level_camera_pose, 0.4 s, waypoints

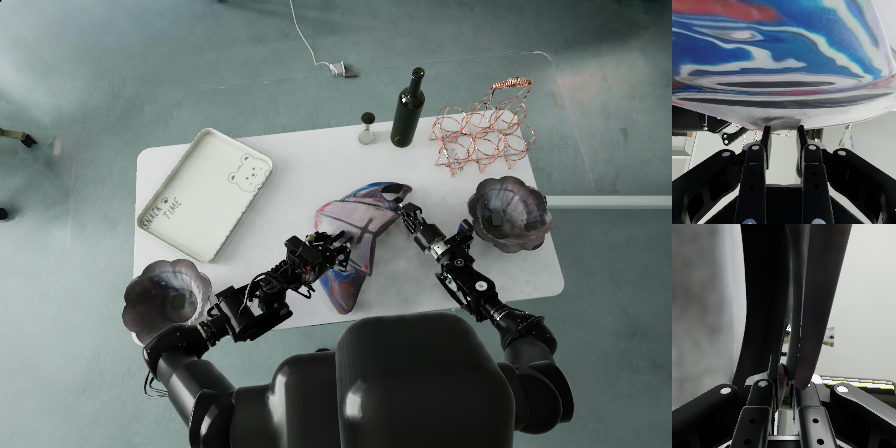R 163 1100 419, -54 20 82, -8 -98 18, 10. L 12 1056 304, 62 46 63, -76 16 63, 26. Camera 1166, -1 95 31, 100 1 0
R541775355446520582492402518010 L503764326562546563424516563026

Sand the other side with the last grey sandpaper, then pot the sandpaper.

R541778354447523582491403521000 L497766329559546566421518558000
